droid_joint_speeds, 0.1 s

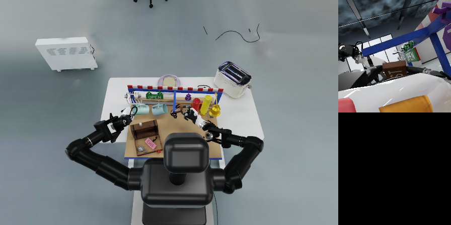R joints 68 -38 -2 99 17 -21 21, 465 -35 257, 27 87 41, 93 -11 -36, 38, tips -45 115 189, -51 179 199, -51 123 149, -71 125 142, -93 128 136. L joints -101 67 14 -111 126 -41 -8, 388 347 210, -14 49 -86, 87 -35 -34, 60, tips -1 124 173, 2 205 183, 17 140 131, 32 150 122, 53 158 115. Camera -172 33 1299, 51 1 -86, 3 -100 0

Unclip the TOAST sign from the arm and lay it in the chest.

[0.49, -0.12, -0.20, 0.03, -0.37, -0.09, -0.41, 1.00, 0.000, 0.000, 0.000, 0.000, 0.000, 0.000, 0.000, 0.000, 0.000, 0.000, 0.000, 0.000, 0.000, 0.000, 0.000, 0.00, 0.00, 0.00, 0.00, 0.00, 0.00, 0.00, 0.31, 0.000, 0.000, 0.000, 0.000, 0.000, 0.000, 0.000, 0.000, 0.000, 0.000, 0.000, 0.000, 0.000, 0.000, 0.000]
